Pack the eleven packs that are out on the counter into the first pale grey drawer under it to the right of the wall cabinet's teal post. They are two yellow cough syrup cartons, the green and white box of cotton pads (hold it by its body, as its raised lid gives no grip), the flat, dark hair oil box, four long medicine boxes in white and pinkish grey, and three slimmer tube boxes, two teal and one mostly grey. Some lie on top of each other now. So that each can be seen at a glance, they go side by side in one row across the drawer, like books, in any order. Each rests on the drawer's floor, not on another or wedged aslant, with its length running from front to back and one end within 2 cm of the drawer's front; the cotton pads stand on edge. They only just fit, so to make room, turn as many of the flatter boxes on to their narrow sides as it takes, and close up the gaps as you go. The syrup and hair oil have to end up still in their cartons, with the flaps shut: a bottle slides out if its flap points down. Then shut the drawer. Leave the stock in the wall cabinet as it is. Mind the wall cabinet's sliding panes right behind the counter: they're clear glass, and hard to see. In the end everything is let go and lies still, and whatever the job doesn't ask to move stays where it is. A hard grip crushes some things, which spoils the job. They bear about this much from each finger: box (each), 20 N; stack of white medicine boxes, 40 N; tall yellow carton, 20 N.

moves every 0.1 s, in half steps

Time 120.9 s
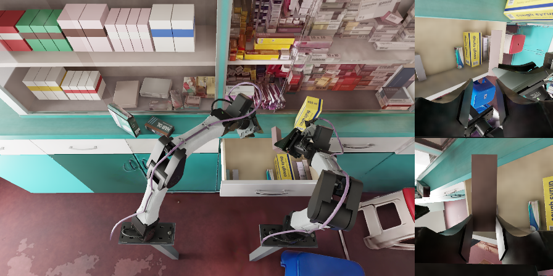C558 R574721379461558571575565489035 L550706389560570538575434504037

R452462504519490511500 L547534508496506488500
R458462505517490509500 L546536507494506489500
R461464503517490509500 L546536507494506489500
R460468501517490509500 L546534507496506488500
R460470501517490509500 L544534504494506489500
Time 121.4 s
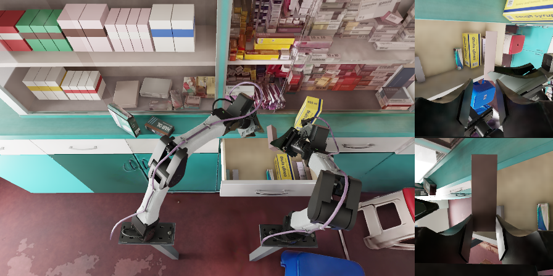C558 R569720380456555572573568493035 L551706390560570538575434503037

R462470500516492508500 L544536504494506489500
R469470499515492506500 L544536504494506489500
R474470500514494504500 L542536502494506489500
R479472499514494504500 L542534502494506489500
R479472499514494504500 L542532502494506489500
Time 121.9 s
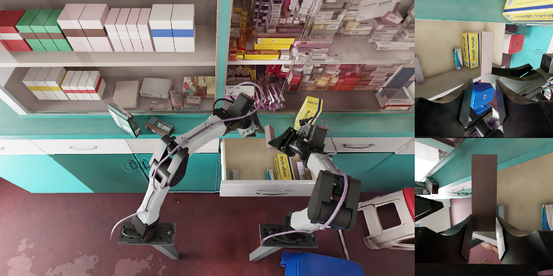C558 R568720380455553571572569494035 L552708391561570537575433504037

R479472499514494504500 L537530501495504491500
R480472498514494504500 L525520503498502491500
R483474498512496503500 L518504501501502494500
R490480500510498503500 L513494500
R494490502 L506498498
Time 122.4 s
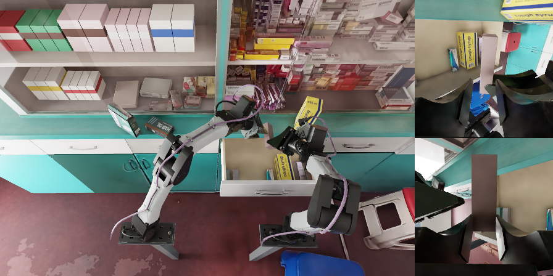C558 R565716380452548574571571500035 L556711391564568535572431504037

hold
hold
R500504497 L497502502
R500504497 L497504502
L496504501
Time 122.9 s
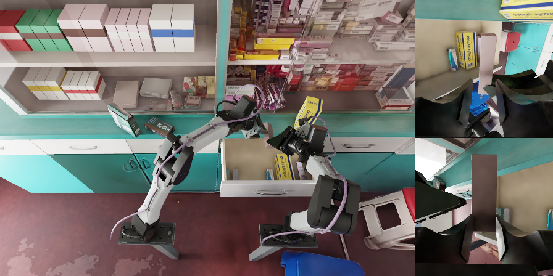C558 R565716380452547574570571500036 L556711391564568535572430504037

L496504501
L496502501
L496502501
L497502500
hold
hold
L497502500
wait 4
L500502503501500502540
L502504503503502500540
L507504505504504502528
L508504507504504502500
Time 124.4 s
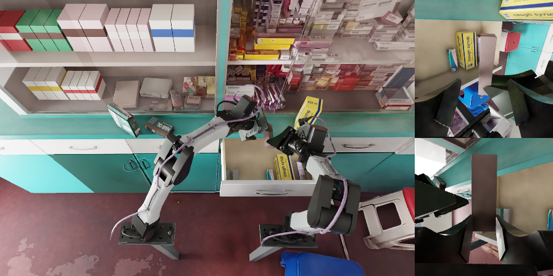C558 R565716380452547574570571500036 L557711391564568535572430504078

L511504507507506502500
L508506504507508502500
L514514504505508503500
L519518508505508503500
L517516505504506502500
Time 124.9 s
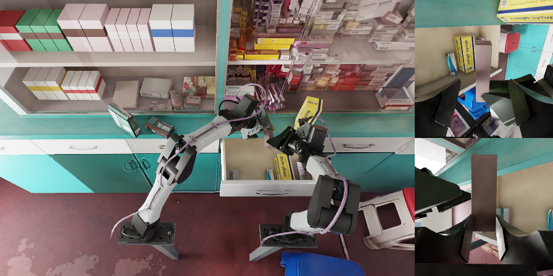C558 R565716380452548574570571500036 L559712394565567536572430501080

L513518500502506503500
L514516499502506503500
L516514500502506503500
L516518500501506502500
L513520500
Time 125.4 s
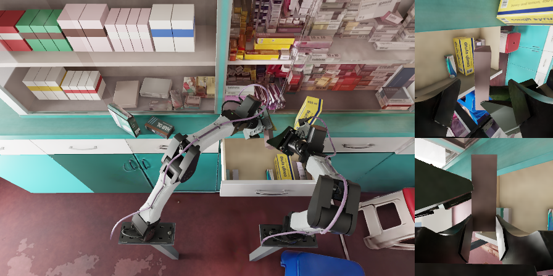C558 R565716380452548574570571500036 L562714395565567536572430500080

L513520500
L512514499
L508510494
L505506493
L505504493
L503504495
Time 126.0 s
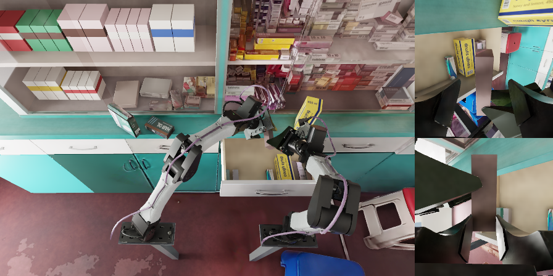C558 R565716380452548574570571500036 L563716396565567536572430500080

L502504493
L502506493
L502506493
L501504494
L500502497
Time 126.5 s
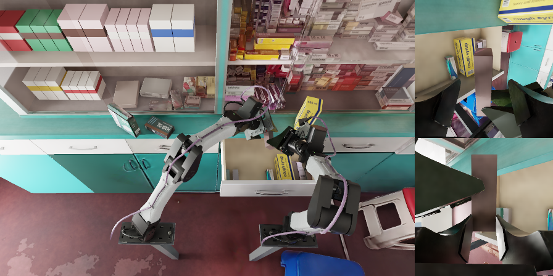C558 R565716380452548574570571500036 L564716395565567535572431498080

hold
hold
L499500498500500500494
L500500500500500500494
L500500500500500500489
